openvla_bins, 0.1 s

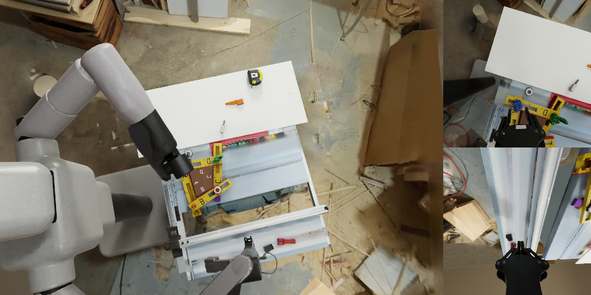R 109 349 998, 19 8 98, -20 -97 12, 0. L -158 61 1056, -10 8 99, 85 -51 12, 39. Camera 1135, 0 -19 -98

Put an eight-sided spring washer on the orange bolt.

145 135 129 127 134 134 0 128 127 128 128 123 106 137
